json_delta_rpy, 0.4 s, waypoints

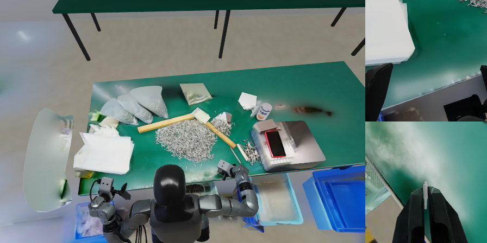R 214 -266 27, 27 43 -86, 83 -55 -2, 3. L 153 286 183, 76 -29 -58, -32 -95 5, 82. Camera -132 -34 1167, 53 -2 -85, -6 -100 -2

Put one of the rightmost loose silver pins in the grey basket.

{"right": {"position": {"x": -40.4, "y": 56.1, "z": 6.4}, "rotation": {"roll": 5.2, "pitch": -6.3, "yaw": -27.8}, "grip": 0.00}, "left": {"position": {"x": 0.0, "y": 0.1, "z": 0.0}}}
